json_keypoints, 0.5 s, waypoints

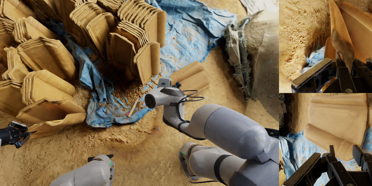R 421 -251 164, 36 -62 -69, -32 61 -72, 40. L 249 572 280, 21 -33 -92, 92 38 7, 10. Camera 148 30 1015, 30 -4 -95, -13 -99 0
{"right": {"points": [377.5, -175.8, 247.3, 430.1, -269.0, 185.5, 410.9, -232.5, 142.6]}, "left": {"points": [224.2, 611.9, 390.0, 263.0, 577.7, 280.6, 235.2, 566.1, 278.6]}}

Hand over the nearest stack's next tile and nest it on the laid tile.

{"right": {"points": [386.3, -183.3, 296.2, 422.0, -277.8, 224.8, 409.6, -234.2, 185.9]}, "left": {"points": [247.2, 577.0, 406.7, 275.8, 549.0, 293.1, 256.9, 541.5, 292.0]}}
